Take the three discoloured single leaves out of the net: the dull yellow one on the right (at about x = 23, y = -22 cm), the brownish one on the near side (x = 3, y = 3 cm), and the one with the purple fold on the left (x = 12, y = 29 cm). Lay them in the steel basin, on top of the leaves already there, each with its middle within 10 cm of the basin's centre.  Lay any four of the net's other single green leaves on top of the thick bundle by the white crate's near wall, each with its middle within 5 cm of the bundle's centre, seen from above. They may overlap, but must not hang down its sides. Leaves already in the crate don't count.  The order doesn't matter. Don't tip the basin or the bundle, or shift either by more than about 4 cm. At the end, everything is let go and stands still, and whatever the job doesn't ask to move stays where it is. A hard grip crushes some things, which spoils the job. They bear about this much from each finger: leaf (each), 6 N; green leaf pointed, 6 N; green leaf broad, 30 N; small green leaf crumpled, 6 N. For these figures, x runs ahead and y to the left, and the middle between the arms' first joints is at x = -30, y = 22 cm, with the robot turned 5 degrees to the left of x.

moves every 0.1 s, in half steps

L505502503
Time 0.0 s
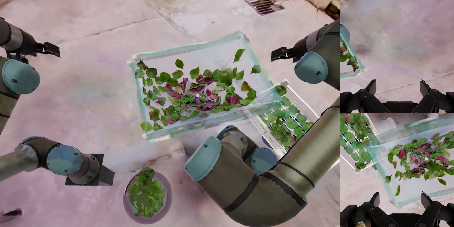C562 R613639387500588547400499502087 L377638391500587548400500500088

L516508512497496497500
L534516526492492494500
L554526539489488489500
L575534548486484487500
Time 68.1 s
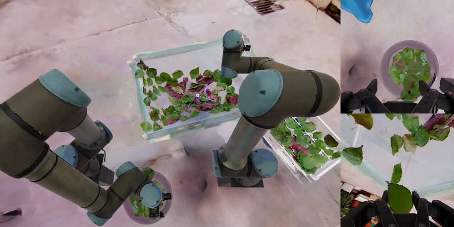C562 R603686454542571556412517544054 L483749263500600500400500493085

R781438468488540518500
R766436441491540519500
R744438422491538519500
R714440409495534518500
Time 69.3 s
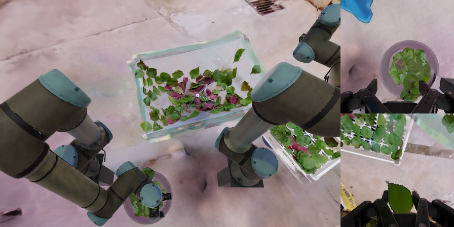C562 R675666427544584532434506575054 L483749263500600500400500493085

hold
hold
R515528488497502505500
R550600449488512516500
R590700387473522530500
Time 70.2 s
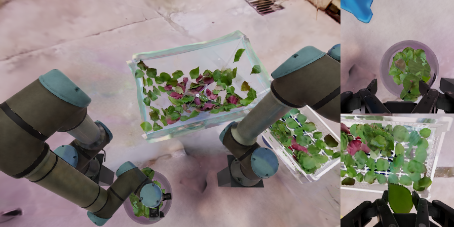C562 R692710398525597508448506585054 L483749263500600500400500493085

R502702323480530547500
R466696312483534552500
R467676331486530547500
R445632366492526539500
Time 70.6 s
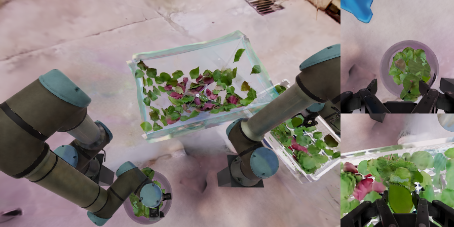C562 R689747364493600494465503594054 L483749263500600500400500493085

R435602391495522535500
R432602386495524536500
R467542453498512517500
R491512490499504504500
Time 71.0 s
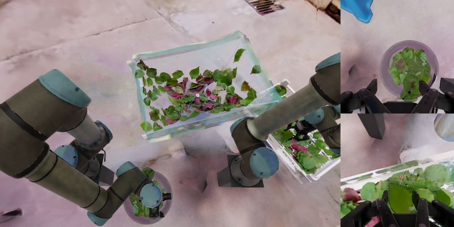C562 R680760349476597494475500597054 L483749263500600500400500493085

hold
hold
hold
hold
R498502501500500500533
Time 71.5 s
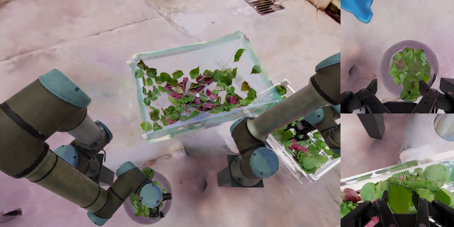C562 R680760350476597494476500597054 L483749263500600500400500493085

R500502500500500500533
R500500500501500502533
R500500500501500502521
R500500500500500500509
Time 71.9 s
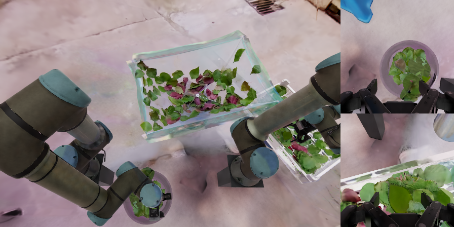C562 R680760350475597494476500597087 L483749263500600500400500493085

hold
hold
hold
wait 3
R512488515501496496500
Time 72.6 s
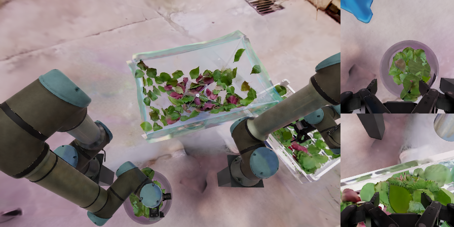C562 R680761350476597494476500597087 L483749263500600500400500493085

R539456562502486483500
R570404630505472465500
R578344705509460450500
R556290760517454441500
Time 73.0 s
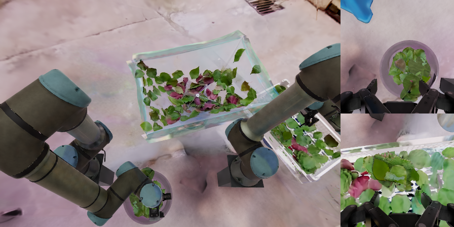C562 R691742375498600495459504591087 L483749263500600500400500493085

R523348684514468459500
R487324696518468460500
R450296706523466461500
R452312689522470465500
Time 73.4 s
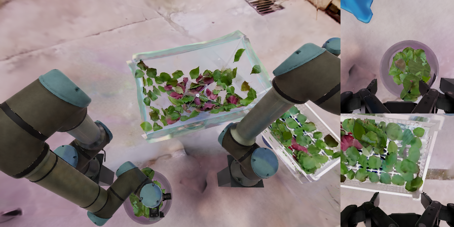C562 R688707414525596511441506580087 L483749263500600500400500493085

R431330649521474471500
R423348622520478476500
R415340624522478475500
R458426551512490491500
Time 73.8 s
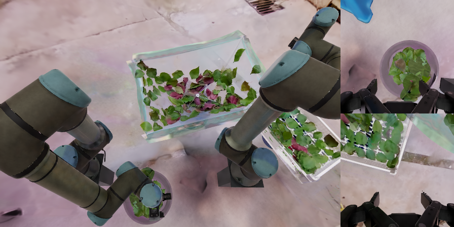C562 R675681435535590526432506573087 L483749263500600500400500493085

R489480511
R500496500
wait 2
R489500507499498498500
R458506530498488494500
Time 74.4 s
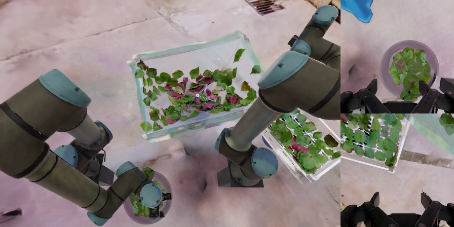C562 R673680437536589527431506572087 L483749263500600500400500493085

R410514559498472486500
R358526586497456480500
R307532598497444474500
R262534600498436469500
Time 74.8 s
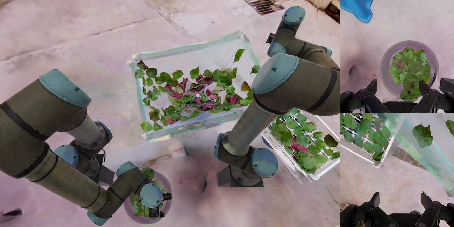C562 R647683452539585536415517550087 L483749263500600500400500493085

R223536587499430467500
R197536567501428465500
R298524534502454477500
R290522513504454476500
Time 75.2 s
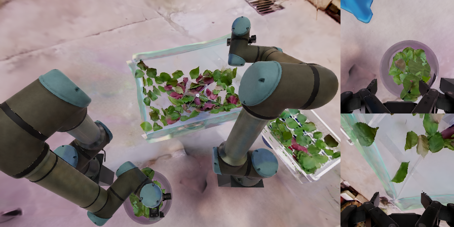C562 R602688462537577552407534517087 L483749263500600500400500493085

R268520492506448476500
R289520493504452478500
R306518474507458479500
R302518456509458479500
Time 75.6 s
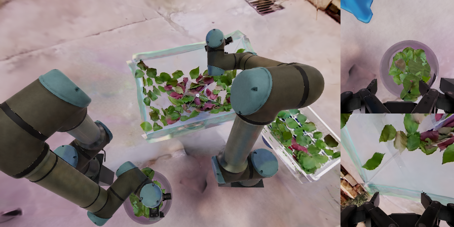C562 R565691460531570565412546493087 L483749263500600500400500493085

R243522429512444474500
R293516425511454478500
R347512433508466483500
R405508455504480491500
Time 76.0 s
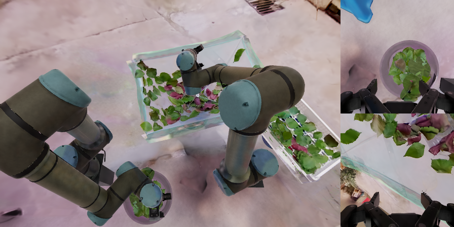C562 R529693448520562576423558473087 L483749263500600500400500493085

R459506478501490496500
R490504494
R499506498
R500504500
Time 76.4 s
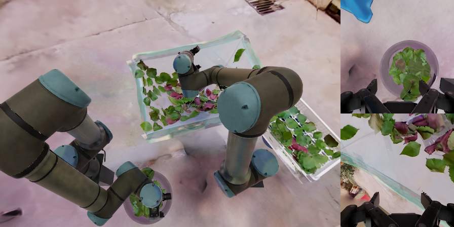C562 R526693446518561577424559471087 L483749263500600500400500493085

R500504500
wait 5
R491528505499496498500
R472594510495486491500
R451674509490472484500
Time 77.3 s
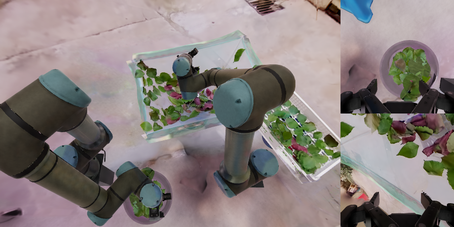C562 R525699447517562577426560469087 L483749263500600500400500493085

R439726498487464481500
R448720483487464481500
R465660478492474486500
R484576486496486493500
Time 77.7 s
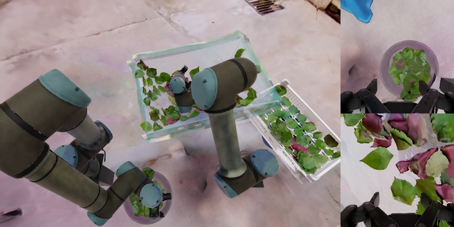C562 R516737445509566574443564450087 L483749263500600500400500493085

R495520495
hold
hold
hold
R502510514
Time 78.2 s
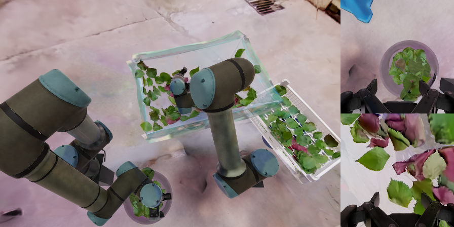C562 R515739445508566574443564449087 L483749263500600500400500493085

R505532540
R505542550
R505530534
R503510510
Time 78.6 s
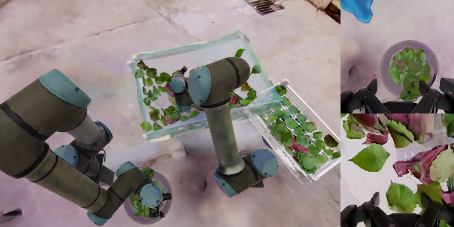C562 R516744452508566575443564449087 L483749263500600500400500493085

hold
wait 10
R498500501500500500495
R498500501500500500495
hold
